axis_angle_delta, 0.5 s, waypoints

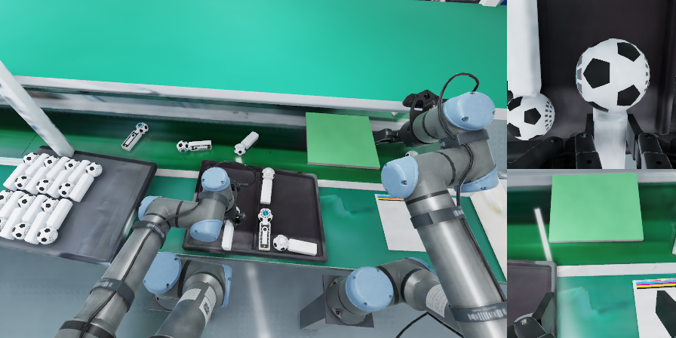R 382 -363 418, 48 1 -88, -1 -100 -1, 87. L 208 132 107, 0 -9 -100, -5 -100 9, 30. Camera -181 36 1039, 57 2 -82, 7 -100 2

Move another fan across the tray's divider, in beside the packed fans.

left position: 2.9 -7.0 2.2; rotation: 0.08 -0.02 -1.00 32.8; gripper: 0.0
